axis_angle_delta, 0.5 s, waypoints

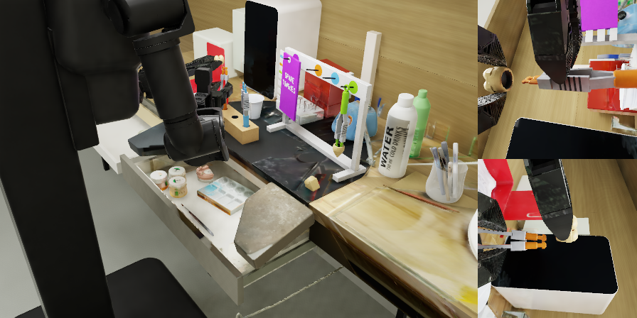R 427 156 144, 78 63 0, 63 -78 0, 22. L 421 172 229, 89 -39 24, 41 91 -4, 33. Camera -380 -1075 737, 49 70 -52, 81 -58 -1

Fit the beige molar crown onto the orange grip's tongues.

right position: 0.0 0.0 -0.2; rotation: -0.83 0.55 -0.10 0.9; gripper: 0.0
left position: -0.1 -0.2 -0.1; rotation: -0.12 0.56 -0.82 0.3; gripper: 0.0
